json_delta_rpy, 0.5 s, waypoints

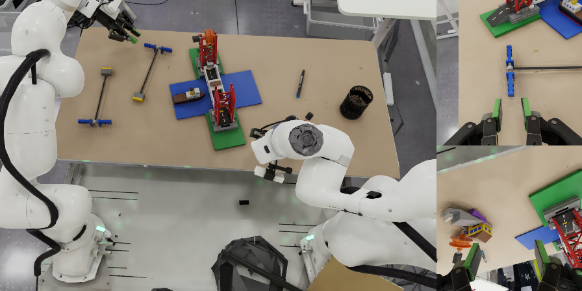R 269 -187 122, 47 8 -88, 16 97 17, 68. L 717 304 58, -16 -75 -64, -98 21 0, 27. Camera -224 -27 1051, 44 0 -90, 4 -100 2

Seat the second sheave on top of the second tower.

{"right": {"position": {"x": 57.5, "y": -116.5, "z": 6.0}, "rotation": {"roll": 3.4, "pitch": 21.8, "yaw": -19.5}}, "left": {"position": {"x": 0.0, "y": 0.1, "z": 0.1}, "rotation": {"roll": 0.0, "pitch": 0.0, "yaw": 0.1}}}
